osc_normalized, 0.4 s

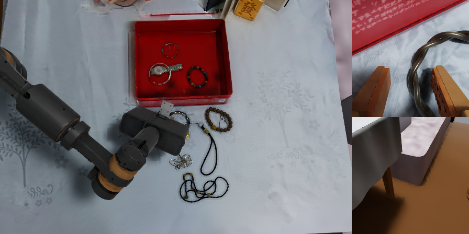R 352 -427 95, 93 0 -38, 0 -100 2, 72. L 588 88 20, 40 34 -85, 65 -76 0, 25. Camera 501 -93 762, 15 22 -96, 90 -44 3

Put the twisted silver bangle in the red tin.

[0.000, 0.000, 0.000, 0.000, 0.000, 0.000, -1.00, 0.012, 0.012, -0.025, -0.006, 0.001, 0.001, 0.82]
